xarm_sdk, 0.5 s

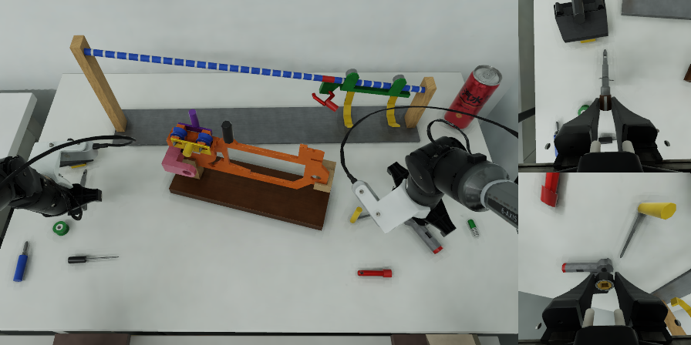R 294 -282 55, 15 -21 -97, 86 50 2, 30. L 303 353 52, 30 3 -95, 8 -100 -1, 18. Camera -4 -7 705, 50 2 -87, 1 -100 -1
right.set_servo_cartesian([294.3, -281.5, 54.5, 178.8, 14.8, 119.9])
right.set_gripper_position(288)
left.set_servo_cartesian([302.7, 352.8, 52.4, -179.5, -17.3, 4.6])
left.set_gripper_position(171)

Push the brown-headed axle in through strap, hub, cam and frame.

right.set_servo_cartesian([293.8, -281.6, 50.7, 179.3, 14.6, 120.3])
right.set_gripper_position(173)
left.set_servo_cartesian([302.6, 352.7, 52.3, -179.5, -17.2, 4.5])
left.set_gripper_position(38)
